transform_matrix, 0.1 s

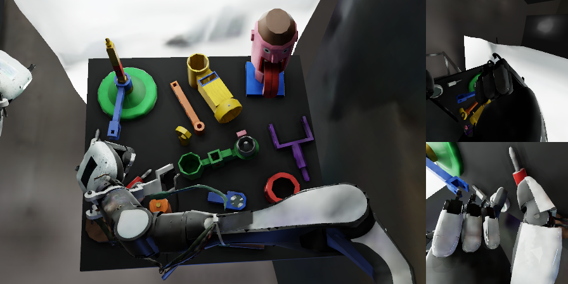R 405 149 31, -6 5 -100, -73 -69 1, 23, tips 42 91 60, 44 42 66, 24 70 -1, 38 69 -17, 50 68 -32. L 501 359 159, -10 11 -99, 97 -19 -12, 97, tips 19 -127 78, 16 -4 80, 20 -72 15, 37 -71 4, 53 -69 -8. Camera 150 -3 854, 37 -2 -93, -3 -100 0
right matrix: 0.683 -0.728 -0.058 0.405 -0.727 -0.686 0.046 0.149 -0.073 0.011 -0.997 0.031; gripper: 0.023; thumb: 0.042 0.091 0.060; index: 0.044 0.042 0.066; middle: 0.024 0.070 -0.001; ring: 0.038 0.069 -0.017; little: 0.050 0.068 -0.032
left matrix: 0.204 0.974 -0.102 0.501 0.976 -0.193 0.105 0.359 0.083 -0.121 -0.989 0.159; gripper: 0.097; thumb: 0.019 -0.127 0.078; index: 0.016 -0.004 0.080; middle: 0.020 -0.072 0.015; ring: 0.037 -0.071 0.004; little: 0.053 -0.069 -0.008

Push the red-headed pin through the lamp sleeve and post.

right matrix: 0.691 -0.721 -0.036 0.402 -0.721 -0.692 0.018 0.147 -0.038 0.014 -0.999 0.020; gripper: 0.030; index: 0.044 0.043 0.066
left matrix: 0.203 0.974 -0.103 0.501 0.976 -0.192 0.105 0.359 0.082 -0.121 -0.989 0.160
